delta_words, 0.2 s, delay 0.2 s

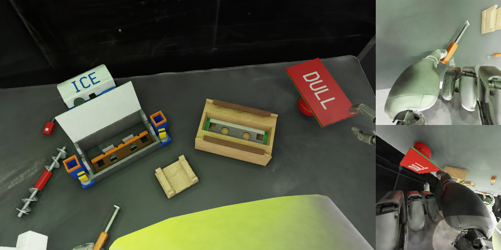R 409 647 331, -32 74 60, 25 67 -69, 37, tips -49 -71 200, -47 -117 200, -25 -78 96, -5 -80 91, 14 -87 81. L -211 746 47, 30 65 70, 92 0 -40, 14, tips -43 83 193, -43 105 193, -26 76 99, -5 79 94, 13 84 83. Camera 784, 0 90 44, 100 0 0

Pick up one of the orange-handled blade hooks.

R right 0 tipaway 0 open 1t500499500i500500500r500500500 L left 3 up 24 away 14 tipaway 6 cw 8 tipleft 6 close 14r500500500
